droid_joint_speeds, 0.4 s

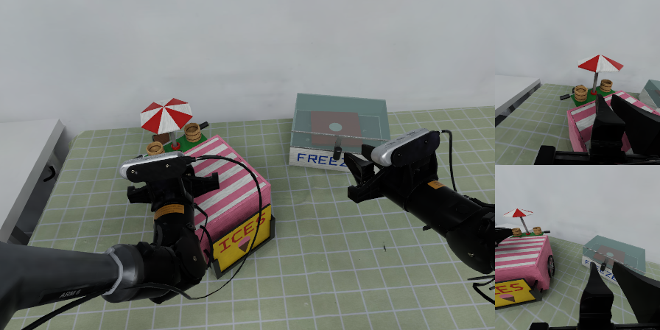R joints 13 88 -31 -21 -41 11, 392 -165 192, 85 45 -26, 47 -88 0, 33. L joints -45 102 -41 -64 -66 26, 398 156 189, 98 16 -15, 16 -99 0, 17. Camera 17 9 606, 66 3 -75, 0 -100 -5

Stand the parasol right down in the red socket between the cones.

[0.00, 0.00, 0.00, 0.00, 0.00, 0.00, 0.66, -0.04, -0.14, 0.10, 0.03, 0.05, 0.03, 0.84]
